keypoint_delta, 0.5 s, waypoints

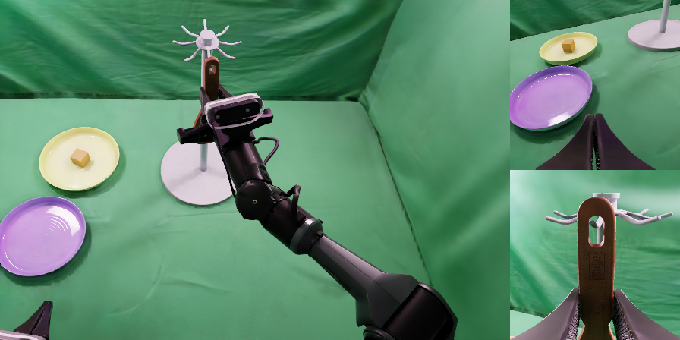R -14 528 479, -38 0 93, 93 2 38, 25. L -278 747 155, 6 32 94, 98 16 -12, 0. Camera 878, 10 84 53, 99 -11 0

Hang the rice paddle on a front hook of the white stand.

R500500509522501507475500489
